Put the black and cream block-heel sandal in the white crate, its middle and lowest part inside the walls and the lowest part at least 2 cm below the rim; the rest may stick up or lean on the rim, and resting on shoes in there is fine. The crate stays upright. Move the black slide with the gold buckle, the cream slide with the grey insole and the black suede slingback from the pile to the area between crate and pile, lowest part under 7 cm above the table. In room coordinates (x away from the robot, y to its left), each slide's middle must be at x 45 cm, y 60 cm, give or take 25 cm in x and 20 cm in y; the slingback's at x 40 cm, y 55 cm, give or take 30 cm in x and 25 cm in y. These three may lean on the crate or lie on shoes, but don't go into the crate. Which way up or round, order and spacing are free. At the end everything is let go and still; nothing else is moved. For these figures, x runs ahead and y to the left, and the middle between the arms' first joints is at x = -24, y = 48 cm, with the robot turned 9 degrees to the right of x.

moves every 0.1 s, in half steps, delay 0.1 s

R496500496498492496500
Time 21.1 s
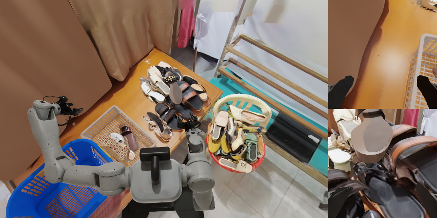C563 R533800399481531593598502519082e553786258 L358763394526581552589501455082e371735291

R489498493497482490500
R487494489494474484500
R485494487494470482500
R487490489494468482500
R487494487494468482500
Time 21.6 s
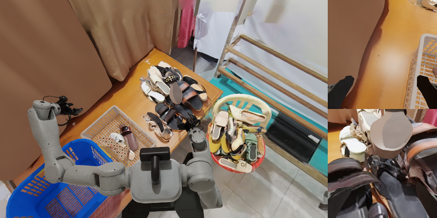C563 R530801396466538586592493539082e563784261 L358763394526581552589501455082e371735291

R485492489494468482500
R483494488494468482500
R485494487494468480500
R485498485492468481500
R483496488494468482500
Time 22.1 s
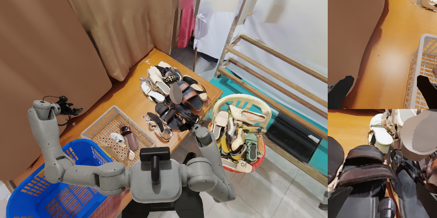C563 R525799392450550571574483565082e579778270 L358763394526581552589501455082e371735291

R483496490494468482500
R485498487492466483500
R485498487492466481500
R485500489494468480500
R485500489494468482500
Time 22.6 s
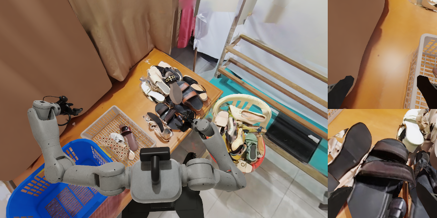C563 R521799388441563550548478585082e591769283 L358763394526581552589501455082e371735291

R485502487494468482500
R485502489494468482500
R483504490494466482500
R485504491494468480500
R485504489494468480500
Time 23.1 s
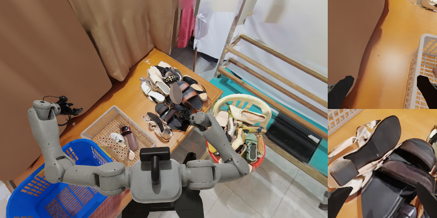C563 R516801384440575527517479596082e595762298 L358763394526581552589501455082e371735291

R483504490494466482500
R483506490494468484500
R483508490494468484500
R481508488492468483500e484474562
R481508490492468483500e484468564
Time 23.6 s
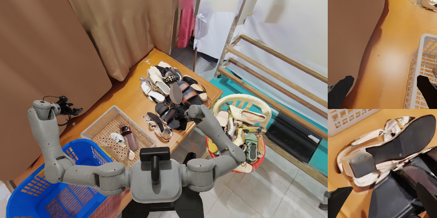C563 R512803380448585505485485598082e591759312 L358763394526581552589501455082e371735291

R485510489494466482500
R483510490494466482500
R481510488494468482500
R483508490494470482500e475462557
R489506493495480488500e490458541
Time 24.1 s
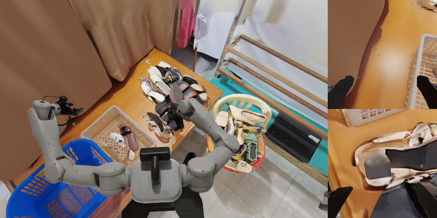C563 R508806376463592486456496590082e585754326 L358763394526581552589501455082e371735291

R496504498497484490500
R493506493497482490500
R489506491497480490500
R494504497497486492500
R494504497497486492500e485466528
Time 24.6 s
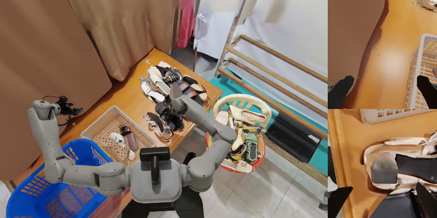C563 R506807375474594478442503581082e581746335 L358763394526581552589501455082e371735291

R493506493497482490500e479462532
R496504496497486490500
R498502500500494496500
hold
hold
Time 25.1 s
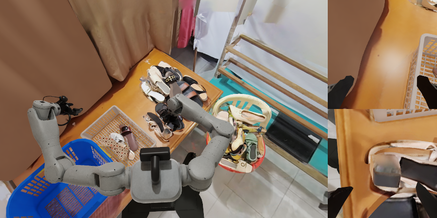C563 R505808374481595474435508575082e577741340 L358763394526581552589501455082e371735291

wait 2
R496520496
R491540493498502498500
R489550487
R491546487e493490509
R493538489e497480510
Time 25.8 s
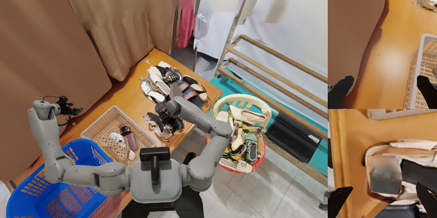C563 R503816372481595474435508576082e576743340 L358763394526581552589501455082e371735291

R500526496
R497522494
R495518494
R495518494e495486509
R495516494e495480511
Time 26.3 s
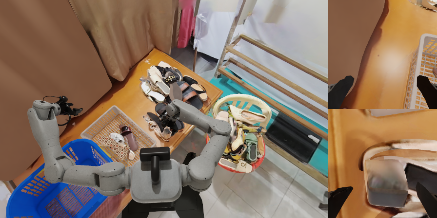C563 R502822370482595474435509576082e575742341 L358763394526581552589501455082e371735291

R500514498
R498512496
R496512496
R498508496
Re496490504
